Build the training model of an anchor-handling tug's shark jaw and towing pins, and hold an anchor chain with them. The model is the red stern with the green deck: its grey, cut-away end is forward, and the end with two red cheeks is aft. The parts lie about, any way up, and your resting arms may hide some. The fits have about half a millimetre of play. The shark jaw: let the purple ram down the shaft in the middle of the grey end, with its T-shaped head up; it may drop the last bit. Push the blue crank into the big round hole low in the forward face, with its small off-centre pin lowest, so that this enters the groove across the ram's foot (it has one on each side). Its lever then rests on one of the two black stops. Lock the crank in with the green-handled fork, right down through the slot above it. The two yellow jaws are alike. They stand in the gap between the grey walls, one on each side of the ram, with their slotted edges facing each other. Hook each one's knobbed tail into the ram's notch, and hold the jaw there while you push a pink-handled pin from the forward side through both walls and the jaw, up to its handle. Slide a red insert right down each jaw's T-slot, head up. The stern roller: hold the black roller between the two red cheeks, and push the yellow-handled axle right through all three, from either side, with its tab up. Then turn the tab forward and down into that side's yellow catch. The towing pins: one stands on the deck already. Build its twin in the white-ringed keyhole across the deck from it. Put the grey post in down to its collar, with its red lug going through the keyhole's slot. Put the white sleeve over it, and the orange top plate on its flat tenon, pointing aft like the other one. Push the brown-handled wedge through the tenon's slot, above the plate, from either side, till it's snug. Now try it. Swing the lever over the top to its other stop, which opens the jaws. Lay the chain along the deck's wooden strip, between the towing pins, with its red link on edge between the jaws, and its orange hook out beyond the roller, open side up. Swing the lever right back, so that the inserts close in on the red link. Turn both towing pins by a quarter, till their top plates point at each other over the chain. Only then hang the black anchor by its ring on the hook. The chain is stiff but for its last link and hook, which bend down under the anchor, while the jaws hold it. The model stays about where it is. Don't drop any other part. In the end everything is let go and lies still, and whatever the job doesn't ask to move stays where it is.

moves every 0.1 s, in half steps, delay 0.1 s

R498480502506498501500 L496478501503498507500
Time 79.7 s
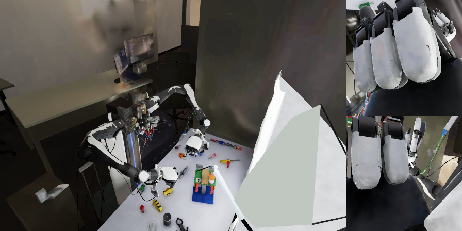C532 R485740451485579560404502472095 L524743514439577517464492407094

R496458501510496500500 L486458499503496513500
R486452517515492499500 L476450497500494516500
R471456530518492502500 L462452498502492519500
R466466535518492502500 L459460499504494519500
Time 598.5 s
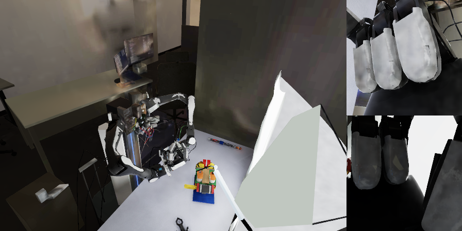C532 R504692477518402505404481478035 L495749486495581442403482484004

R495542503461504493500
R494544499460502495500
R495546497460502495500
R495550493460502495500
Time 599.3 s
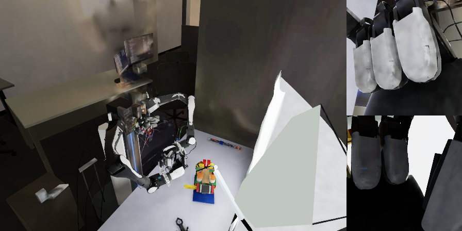C532 R501711479510418557402481491035 L495749486495581442403482484003

R494554480462500496500
R495554478462500496500
R495556476460500495500
R493554474460500495500
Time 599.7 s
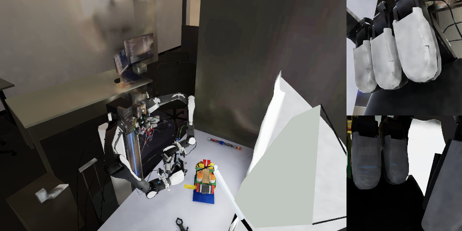C532 R499721477507436576401483495035 L495749486495581442403482484003

R494554472460500497500
R494550470462498498500
R494542472468498497500
R497530477476500499500
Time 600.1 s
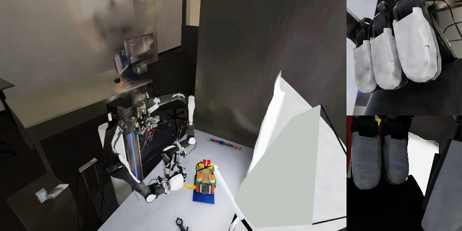C532 R498731473504457590401486498035 L495749486495581442403482484003

R498524481478500499500
R498522483478498497500
R497518485480498498500
R499514485482498498500
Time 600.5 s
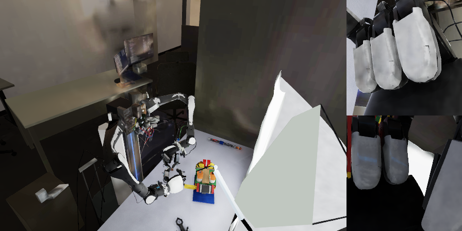C532 R497737471503471596401486499035 L495749486495581442403482484003

R500508490490498500500
R499508494488498499500
R497512493480496498500
R497510493482496498500
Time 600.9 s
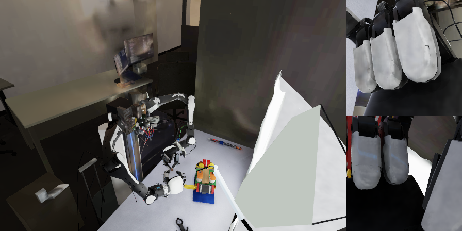C532 R496739469501481598401487498035 L495749486495581442403482484003

R498502498486496499500
R500502500485496501500
R500498500492498500500
R500496498
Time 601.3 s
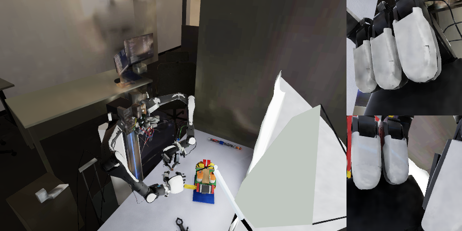C532 R496741469498490600401487497035 L495749486495581442403482484003

hold
hold
hold
R499506512
R496512528500500502500
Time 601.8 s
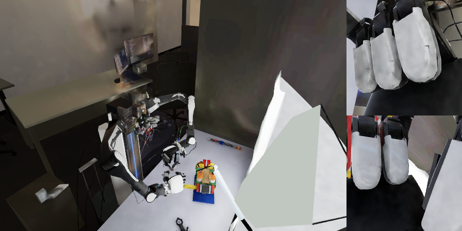C532 R496740469498492600401487497035 L495749486495581442403482484003

R494508525
R494506527
R497508524500500502500
R496508526
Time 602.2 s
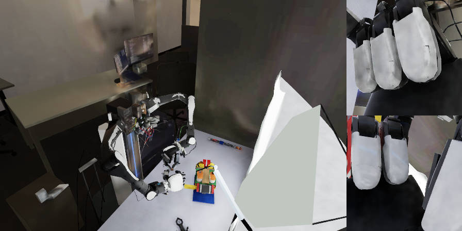C532 R496742473498493600401487497034 L495749486495581442403482484003

R496504520
R496504518
R499506516502500502500
R497506516
